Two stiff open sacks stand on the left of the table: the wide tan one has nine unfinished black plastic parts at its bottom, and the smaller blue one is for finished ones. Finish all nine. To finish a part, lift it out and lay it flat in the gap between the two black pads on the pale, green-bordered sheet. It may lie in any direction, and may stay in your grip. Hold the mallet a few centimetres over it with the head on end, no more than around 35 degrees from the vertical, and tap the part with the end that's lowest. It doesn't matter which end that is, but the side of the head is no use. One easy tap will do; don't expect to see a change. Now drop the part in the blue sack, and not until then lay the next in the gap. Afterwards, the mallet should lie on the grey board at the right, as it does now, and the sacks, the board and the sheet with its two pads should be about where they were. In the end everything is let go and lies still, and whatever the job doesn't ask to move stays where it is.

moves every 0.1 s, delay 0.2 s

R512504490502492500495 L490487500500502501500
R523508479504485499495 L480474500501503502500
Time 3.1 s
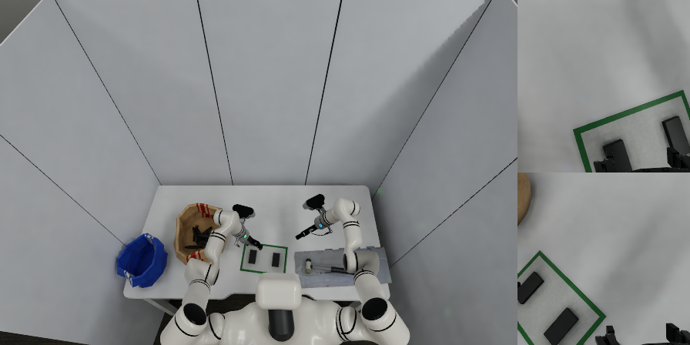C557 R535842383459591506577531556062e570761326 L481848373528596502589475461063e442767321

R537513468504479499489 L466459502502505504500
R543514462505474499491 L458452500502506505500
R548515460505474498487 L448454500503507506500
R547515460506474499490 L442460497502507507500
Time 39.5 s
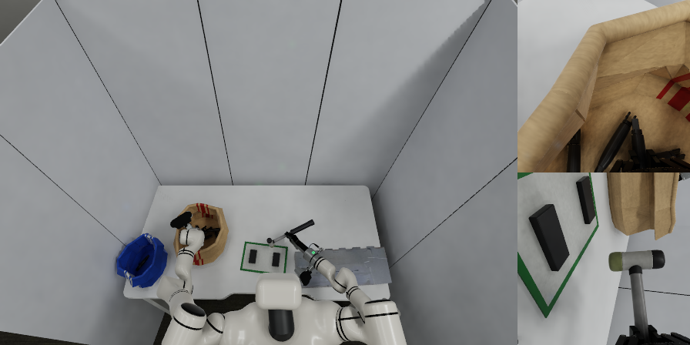C557 R518843385441536572471407522013e584779287 L416860394490591540584486552015e420772309

L503474490492529504500
L501473491491531504500
L501470492492531504500
L498468486492531505500
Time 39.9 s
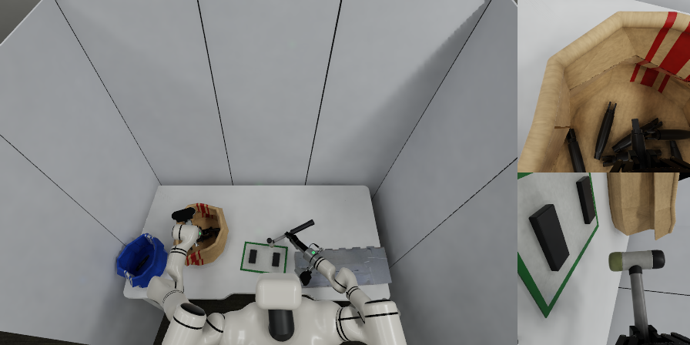C557 R518843385441536572471407522013e584779287 L418850388499594533598494521015e413768308

L496467479492531505500
L494463473492531504500
L491461468492531504500
L488460466492531505500
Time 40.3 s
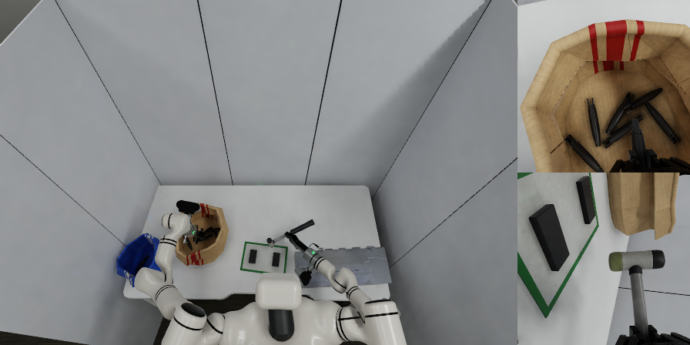C557 R518843385441536572471407522013e584779287 L418836379506598518594500467015e405757312

L488460464491531505500
L492476480495517503500
L496492497499503502500
hold
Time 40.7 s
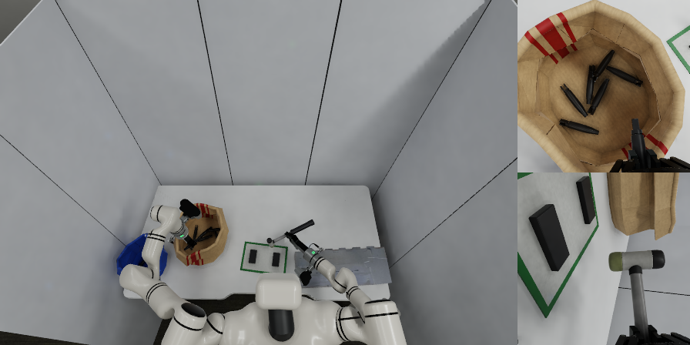C557 R518843385441536572471407522013e584779287 L415823367505600505576499435015e399750313

hold
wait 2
L516499500503501498500
L532497500506501495500
L551497498509501492500
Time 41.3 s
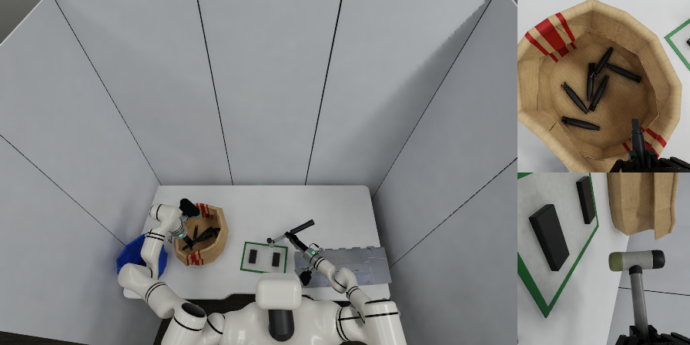C557 R518843385441536572471407522013e584779287 L415821367504600506575500434015e398749312

L561497498511500491500
L567500498511501490500
L566502499511501490500
L566510498510501491500
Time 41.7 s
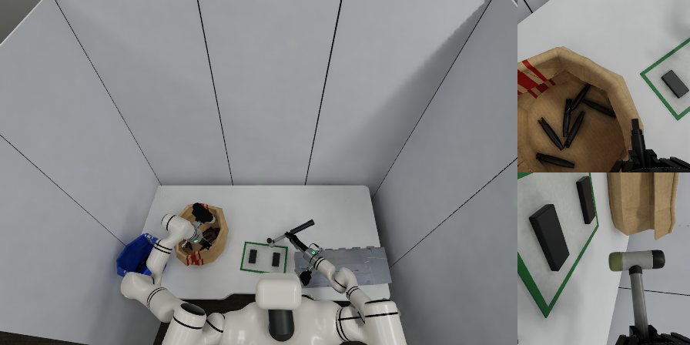C557 R518843385441536572471407522013e584779287 L436820366515597519575501434015e400757307

L565516499509501492500
L562526499506500493500
L559533499505500495500e538532486
L551542499503500497500e538528486
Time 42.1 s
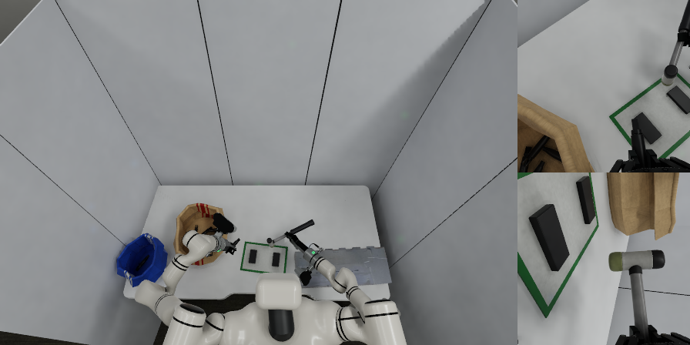C557 R518843385441536572471407522013e584779287 L462825365526591531575501433015e408768302

L546548498501500497500
L540552499
L539552498
L528547498e517504505
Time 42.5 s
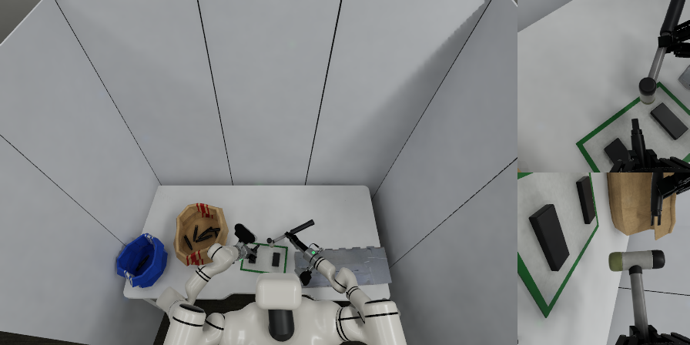C557 R518843385441536572471407522013e584779287 L484846364529589535574501433015e423778298

Re504498504 L518541499e508499510
R491501498500498500490e500499506 L504527504
R485502498499498501490 L501516502
R478502495499497501490 L502510501
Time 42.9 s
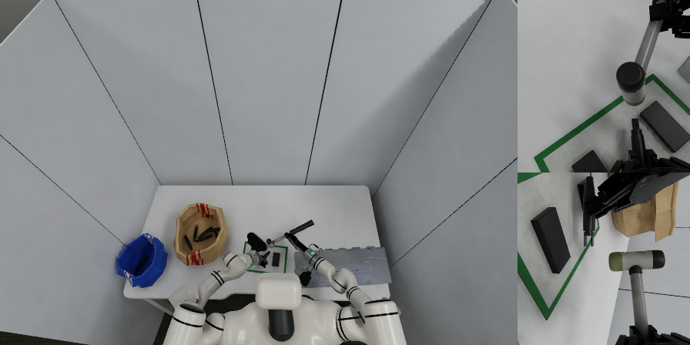C557 R517844384440536572470407522013e584779288 L491863363530589534575501434015e429780298

R473501493499497502490 L501510500e495495510
R483500496 L501505500e494495510
R493499499 L495503500
R498499500 L494503499
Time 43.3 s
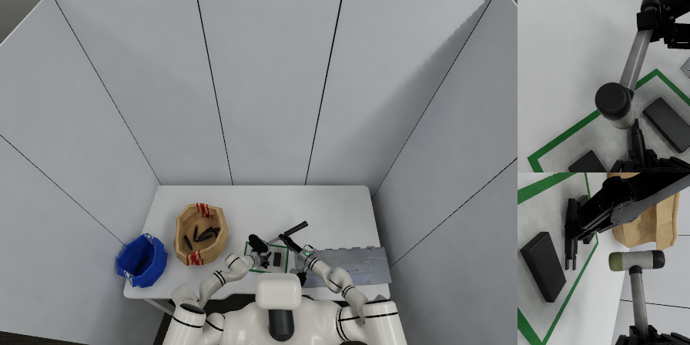C557 R510845383438536570471407522013e582780289 L493866363531588535574500433015e429779300

R498499500 L495503499
R498499500 L495503499
R498499500 L495503499
R498499500 L495503499
L495503499
L495503499
L495503499
L495503499
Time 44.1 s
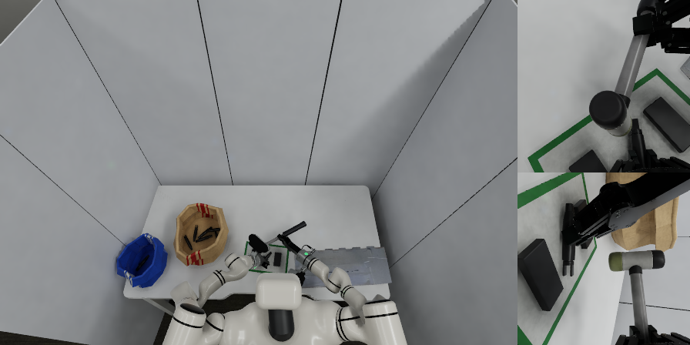C557 R509845382437536569471407522013e581780289 L493866363531588535574500433015e429779301

L495503499
R511521495496500494490 L496503499
R521542489493501489490 L496503499
R511511498498501497490 L496503499
R492468509505499508490 L496503498
R491470508505499507490 L496503498
R500492503 L496503499
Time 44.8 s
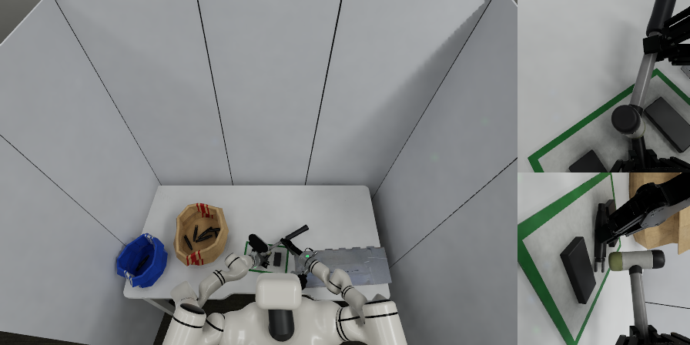C557 R511850381439541568467409525013e581780289 L493866363531588535574500433015e429779301

R504503500 L496503499
R503502500 L496503498
R502501500 L496503498
R502501500 L496503499
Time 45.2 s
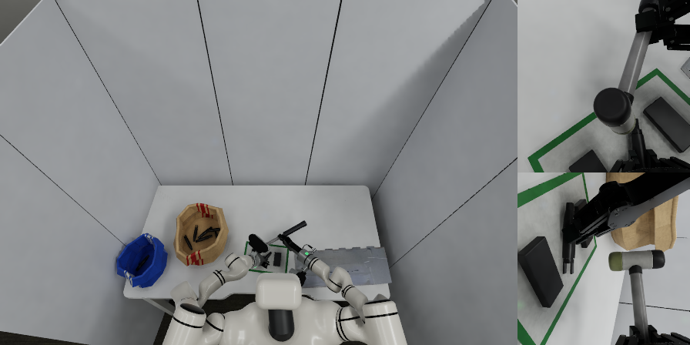C557 R510845382437536569471407522013e583779289 L493866363531588535574500433015e427779301

R502501500 L496503499
R502501500 L496503498
R502501500 L496503498
R502501500 L496503499
L496503499
L496503498
R508499503 L493488498
R515498505501501500490 L490473499
R524496508502502499490 L485454501
R529496509502503499490 L477444499
R520498506 L469442498e463479506
R506499501 L466443497e463476507
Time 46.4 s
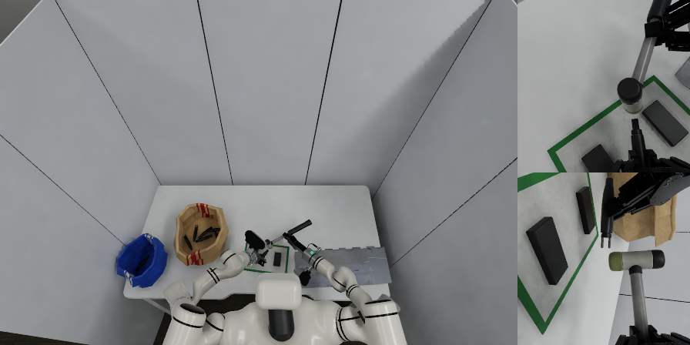C557 R519844385440536571470407521013e585779289 L487849363530589534574500433015e420775302

R498499499 L461445498
R498499500 L459447498500500502500
L451456495499500504500
L445463495499501505500
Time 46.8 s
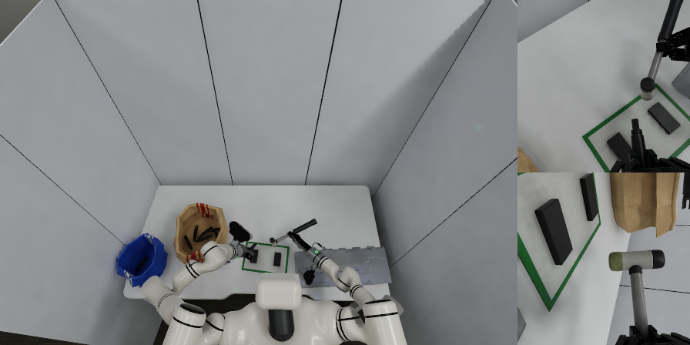C557 R521844385440536572470407521013e587778289 L472826362530589534575500434015e406765303

L437476493497500506500
L433485492497500508500
L431493491496499509500
L431498492496499508500e483482478
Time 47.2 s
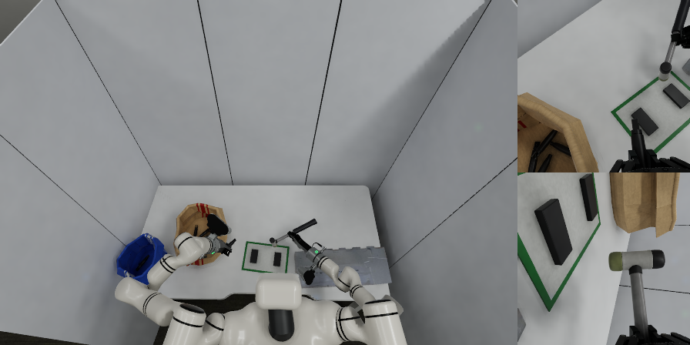C557 R521844385440536572470407521013e587778289 L452815361525592532574504433015e394754301

L431500492496499508500e487485478
L433502490496498508500
L433500492496499508500
L432500492496499508500
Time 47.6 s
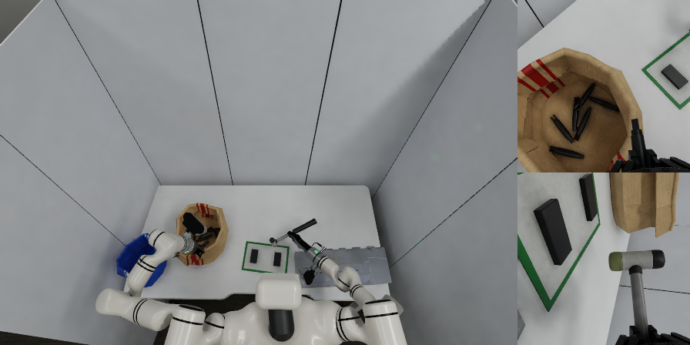C557 R521844385440535572470407521013e587778289 L424814359513595527572510432015e387746293

L432499493497499508500
L433499493497499508500
L434499493497498508500
L434498493497499507500
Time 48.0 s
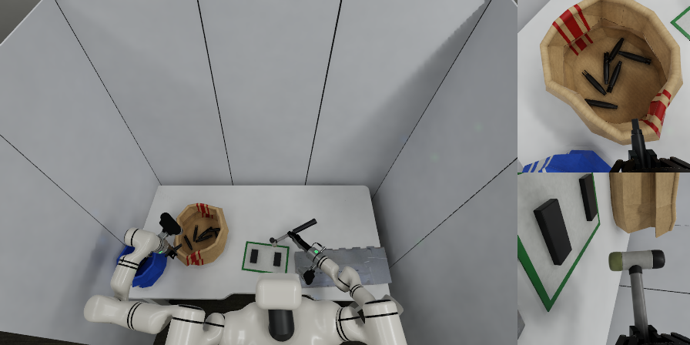C557 R521844385440535572470407521013e587778289 L396814357501597522570515430015e383739289

L437505494497499507500
L441511496498498507500e502504508
L461526499499499504500
L478539501
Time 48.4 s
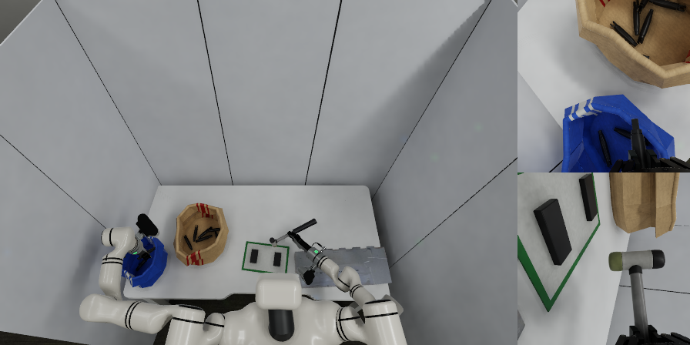C557 R521844385440535572470407521013e587778289 L368816354490598518568520430015e382736289

L494527502500500499521
L500509502501500499521
L502500504501501500514
L501500502
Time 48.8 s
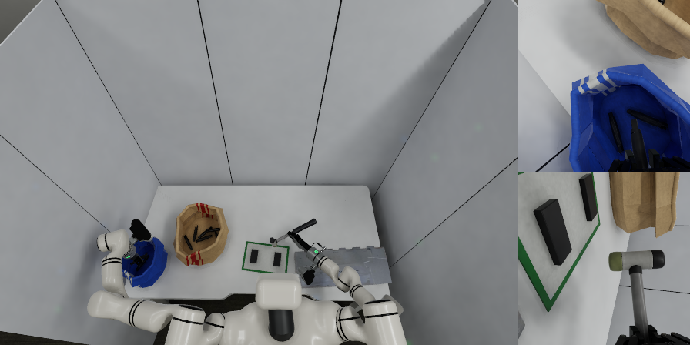C557 R521844385440535572470407521013e587778289 L359826354488598517568520430033e384741291

hold
L502500501
L501500501
hold
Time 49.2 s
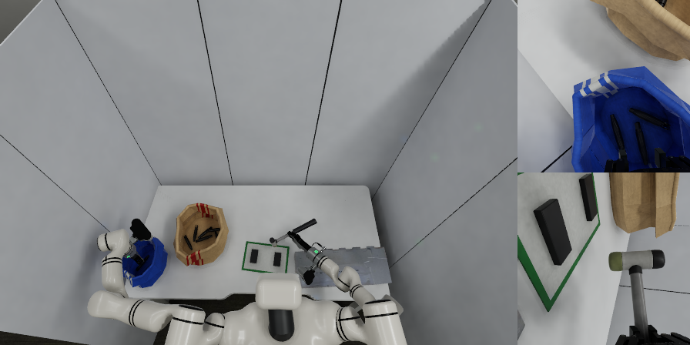C557 R521844385440535572470407521013e587778289 L360826355488598517568521430035e384741292

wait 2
L512494507
L524488514
L540486527502502500500
L549489533503502501500
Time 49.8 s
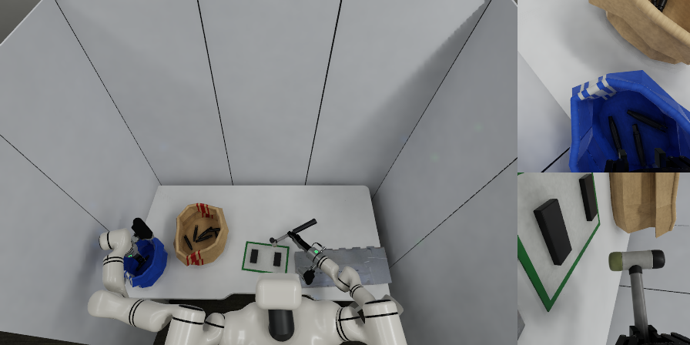C557 R521844385440535572470407521013e587778289 L365824357488598516569520431035e385741293

L557498536504504502500
L558506536504505502500
L559509535504505502500
L559508536505504502500
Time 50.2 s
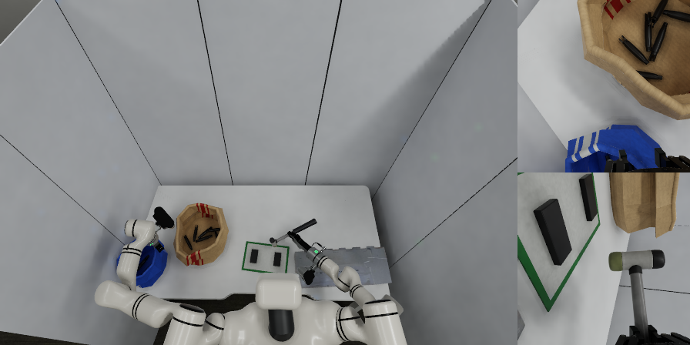C557 R521844385440535572470407521013e587778289 L385823369485597521567525430035e389744301

L560511536505505502500
L560514534504505502500
L551531524503504501500
L541547516503503500500
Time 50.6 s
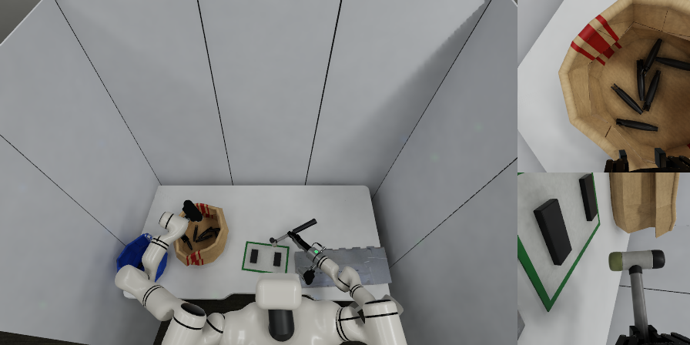C557 R521844385440535572470407521013e587778289 L408828382482595527563532429035e399751311

L524559500
L514562493
L504539491
L503513495e506510495
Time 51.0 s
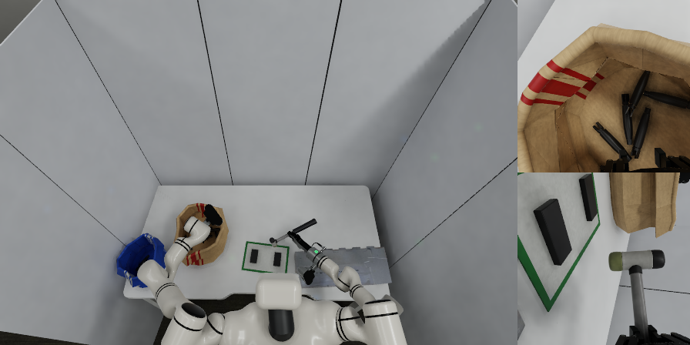C557 R521844385440535572470407521013e587778289 L418846385483594531560535428035e408759314

L502500502e503504497
L502502498
hold
hold
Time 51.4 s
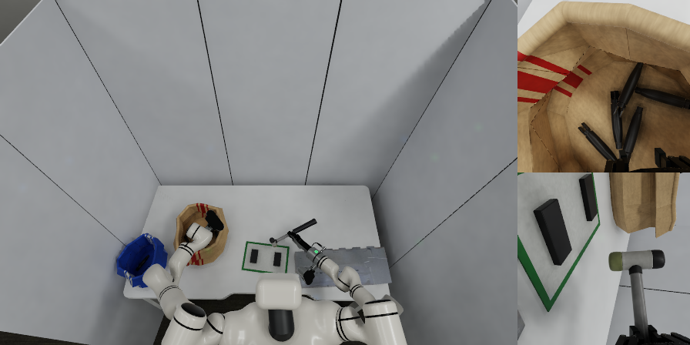C557 R521844385440535572470407521013e587778289 L419852383483594530561534428035e411764312

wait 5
L502507507
L505515513
L505520514
L503521512
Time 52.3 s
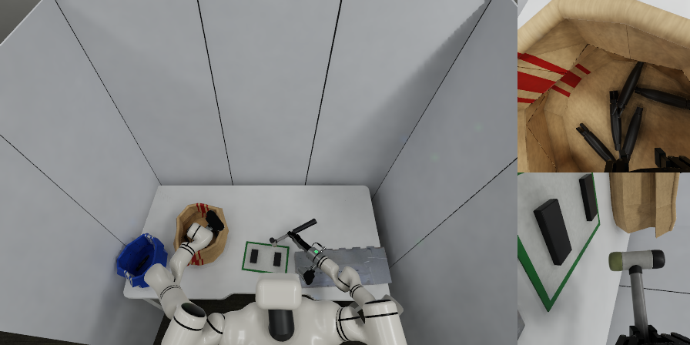C557 R521844385440535572470407521013e587778289 L419856385483594530561534429035e413764314

L501517507
L501512506
L501508505501500500488
L500505504501499500488
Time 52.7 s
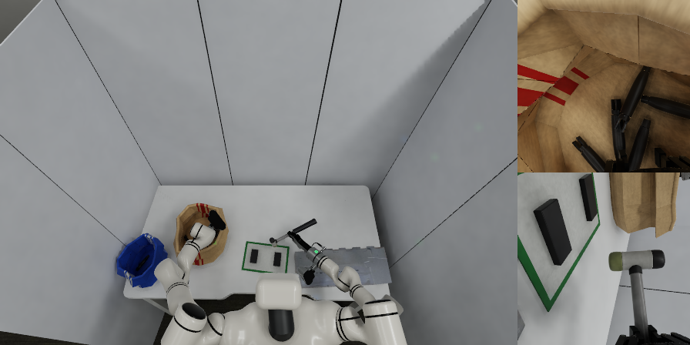C557 R521844385440535572470407521013e587778289 L419863388483594530561534428035e419765317

L500504502500500500488
L502504500500500500494
L503504499500500499490
L504504498499500499492
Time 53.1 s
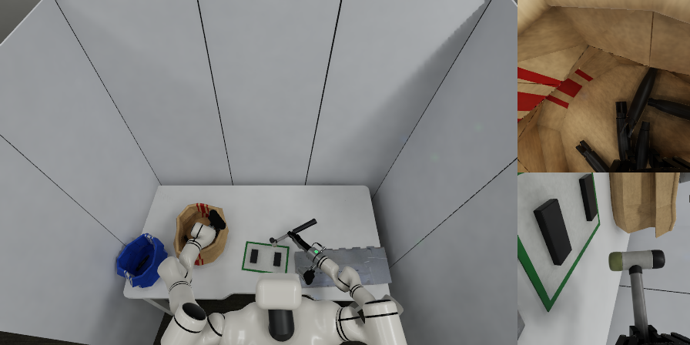C557 R521844385440535572470407521013e587778289 L419864390482593531560536429020e421765318

L504504497499499499495
L503503497
L503503497
L503503497
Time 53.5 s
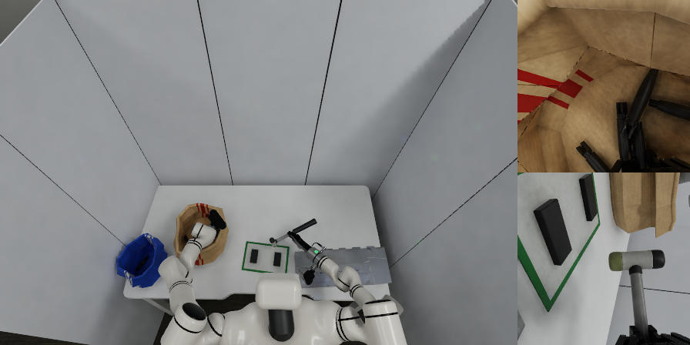C557 R521844385440535572470407521013e587778289 L419864390482593531560536429015e422765319

L503503497499500499507
L503503497
L503503497
L503503497
L504487494498499497500
L506472491497498496500
L497450491493495492500
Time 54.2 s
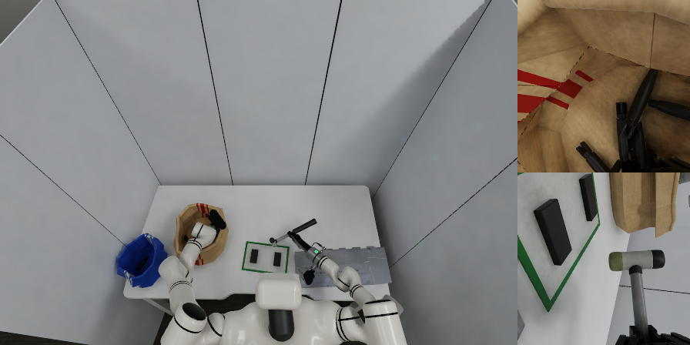C557 R521844385440535572470407521013e587778289 L421863388484594529561533428015e419763319

L491439486488493487500
L485436478490493489500
L486440467492495491500
L485446457492496493500
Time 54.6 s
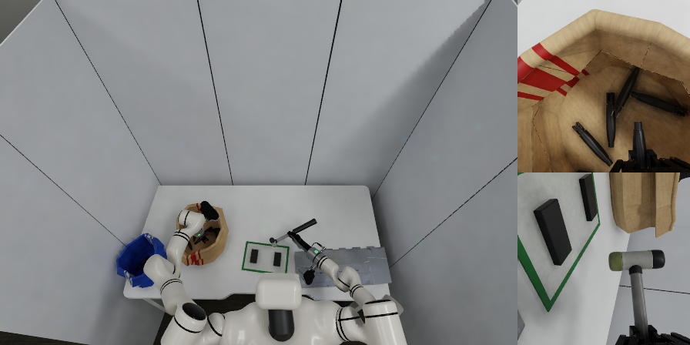C557 R521844385440535572470407521013e587778289 L420841382497599515571513430015e409755318

L484447456493495494500
L489469475496498496500
L492491493
hold
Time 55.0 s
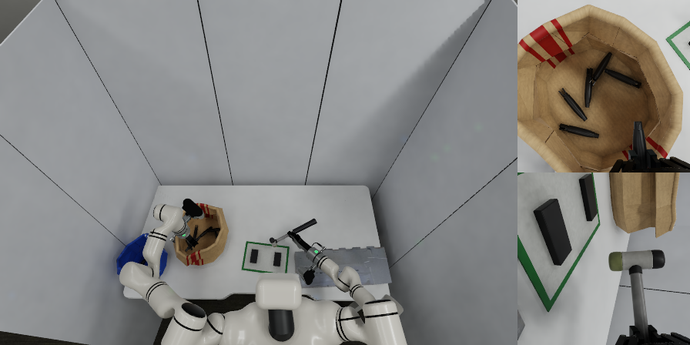C557 R521844385440535572470407521013e587778289 L416823367505600506574500433015e399748314

hold
hold
L515499500
L531500500
L552500502
